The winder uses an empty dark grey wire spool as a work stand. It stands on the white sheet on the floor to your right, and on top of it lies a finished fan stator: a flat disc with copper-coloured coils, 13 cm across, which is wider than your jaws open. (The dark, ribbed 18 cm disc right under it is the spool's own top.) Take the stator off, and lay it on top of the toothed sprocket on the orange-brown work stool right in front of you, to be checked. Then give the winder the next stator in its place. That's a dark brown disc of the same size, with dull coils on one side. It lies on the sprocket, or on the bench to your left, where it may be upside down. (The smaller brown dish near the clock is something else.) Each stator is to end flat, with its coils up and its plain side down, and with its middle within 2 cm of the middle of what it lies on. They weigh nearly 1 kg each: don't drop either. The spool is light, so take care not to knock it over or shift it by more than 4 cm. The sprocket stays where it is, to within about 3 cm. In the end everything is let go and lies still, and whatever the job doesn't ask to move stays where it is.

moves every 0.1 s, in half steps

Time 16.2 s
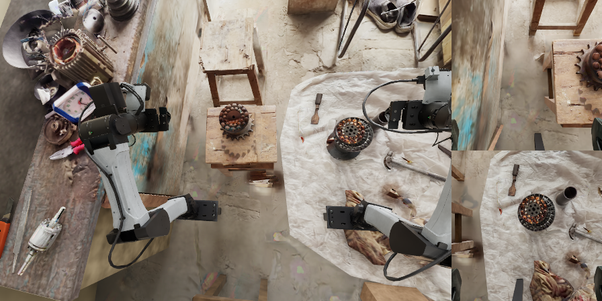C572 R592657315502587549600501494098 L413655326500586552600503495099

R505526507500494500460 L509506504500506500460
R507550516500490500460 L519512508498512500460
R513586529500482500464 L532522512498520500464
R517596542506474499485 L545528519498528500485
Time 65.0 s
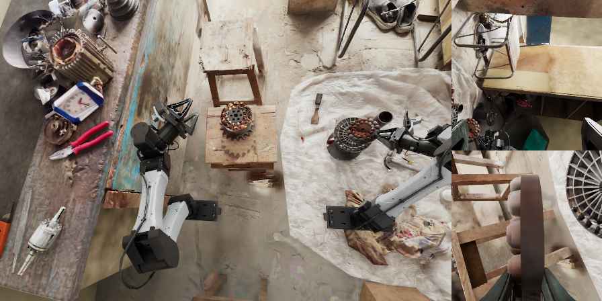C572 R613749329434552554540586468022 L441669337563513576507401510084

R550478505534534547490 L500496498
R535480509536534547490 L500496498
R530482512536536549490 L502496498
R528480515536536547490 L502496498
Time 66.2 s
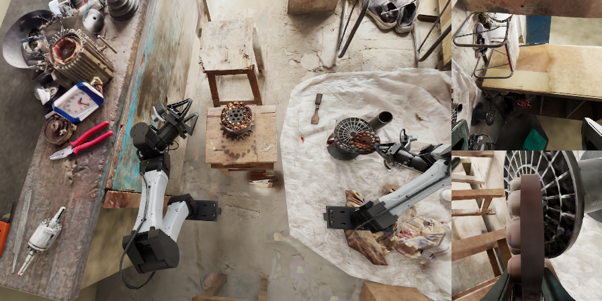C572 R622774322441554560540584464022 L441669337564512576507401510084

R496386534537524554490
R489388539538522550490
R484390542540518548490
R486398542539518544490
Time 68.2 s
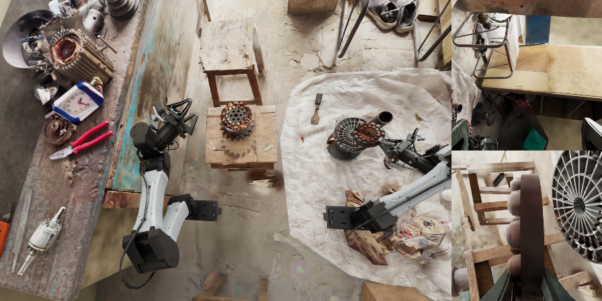C572 R622762326439533572519594473022 L441669337564512576507401510084

R503488507507504505490
R501488506507504505490
R499486506507502507490
R499488506507502507490
R499486506507504507490
R499486506507504507490
R499516506507502507490
R497546504509502508490
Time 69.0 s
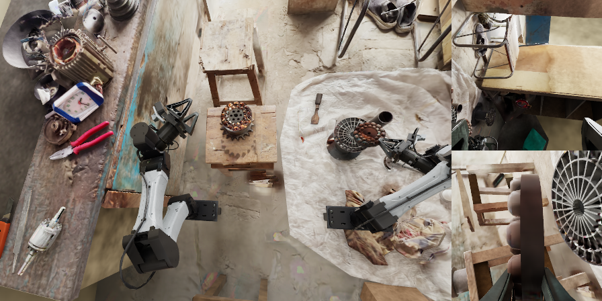C572 R622762326439533572519595473022 L441669337564512576507401510084

R495578503511504508490
R488600498510502510490
R485592495510502510490
R490574498513502508490
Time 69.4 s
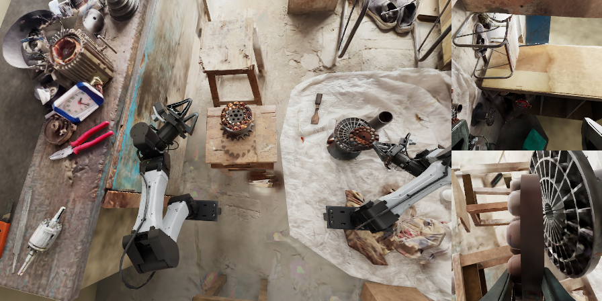C572 R621777326438530572516595474022 L441669337564512576507401510084

R493548503517502509490
R497534506518504512490
R493532503517504515490
R487538494515502517490
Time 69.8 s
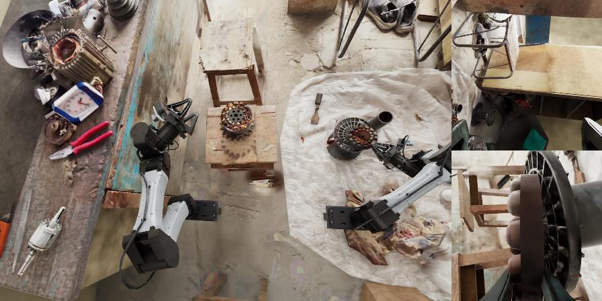C572 R623782328438521575513598483022 L441669337564512576507401510084

R482544488513502519490
R479548484511500516490
R475540479504498513490
R474532477497496508490
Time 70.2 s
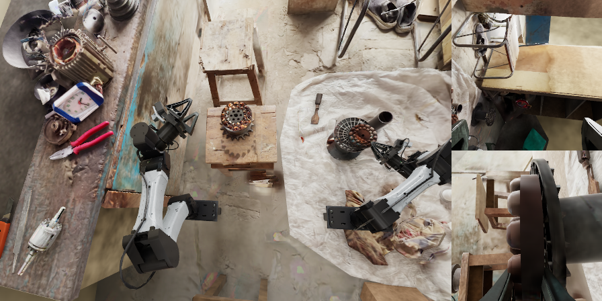C572 R623786330438509578507600494022 L441669337564512576507401510084

R469534470489492504540
R463540467486490501540
R460548464484486499535
R453566457479480492506
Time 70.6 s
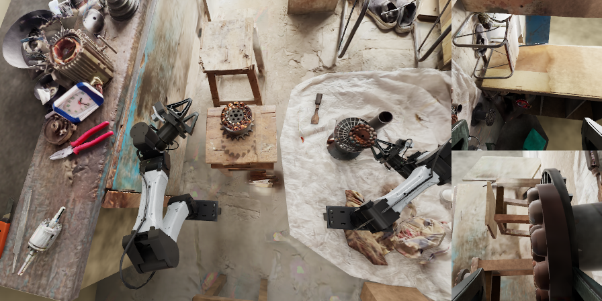C572 R625783331442504581502600497063 L441668337564512576507401510084

R461570448477476490500
R474570442478476488500
R487566439479476490500
R484562432479478494500
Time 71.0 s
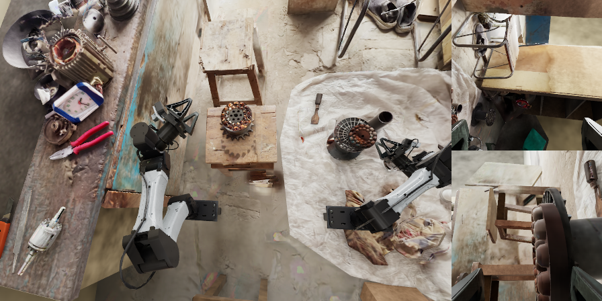C572 R632782331445503584505600500064 L441668337564512576507401510084

R475560428476476500500
R465556426475474505500
R449560434475470503500
R434564437475466503500
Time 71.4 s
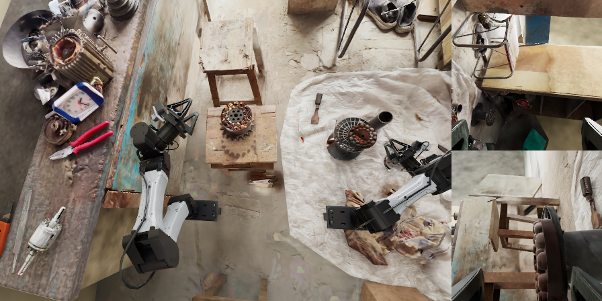C572 R639780329450502586504600500064 L441668337564512576507401510084

R420566440475464503500
R419570444476462500500
R421572445478462498500
R421574445478462498500
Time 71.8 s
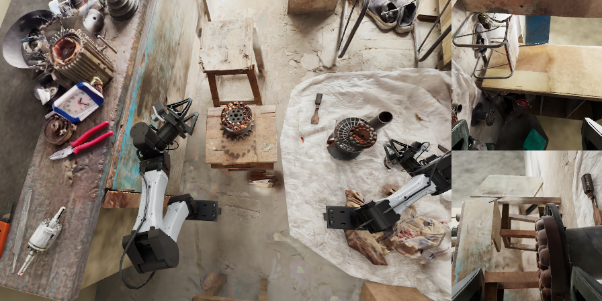C572 R638781328449503586502600498064 L441668337564512576507401510084

R424570447478462498500
R435554453481464494500
R456534463485468491500
R469522472488472490500
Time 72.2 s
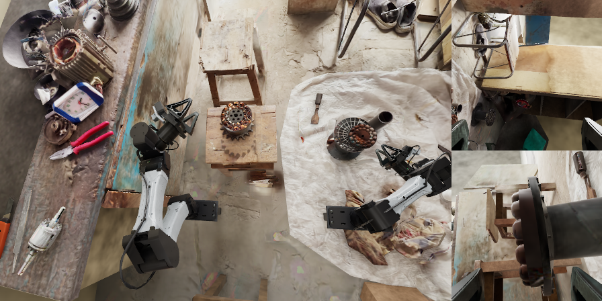C572 R631787324444505583499600493064 L441668337564512576507401510084

R478518478492476490500
R481514480492480490500
R490508486493484493500
R492506488495486495500
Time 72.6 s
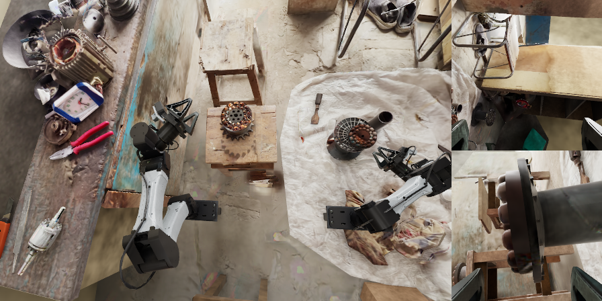C572 R629789322439509579503600491064 L441668337564512576507401510084

R501498496497490495500
R502496498
R494498497
R496496497
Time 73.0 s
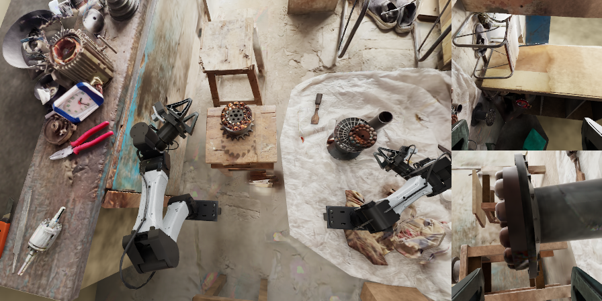C572 R629789322436511576506599490064 L441668337564512576507401510084

R498496500
R498496500
hold
hold
